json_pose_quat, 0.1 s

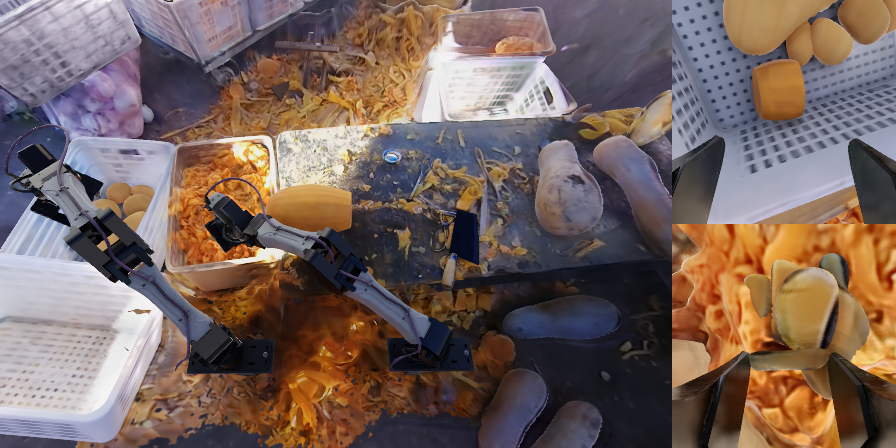R 357 321 215, 38 64 -67, 76 -63 -17, 54. L 379 684 355, 25 53 -81, 94 -32 9, 87. Camera -148 -10 1193, 49 -1 -87, -1 -100 0
{"right": {"position": [0.357, 0.321, 0.215], "rotation": [0.241, -0.839, -0.359, -0.329], "gripper": 0.054}, "left": {"position": [0.379, 0.684, 0.355], "rotation": [0.142, -0.764, -0.568, -0.272], "gripper": 0.087}}

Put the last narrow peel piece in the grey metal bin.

{"right": {"position": [0.368, 0.334, 0.225], "rotation": [0.258, -0.825, -0.350, -0.361], "gripper": 0.047}, "left": {"rotation": [0.143, -0.764, -0.568, -0.272]}}
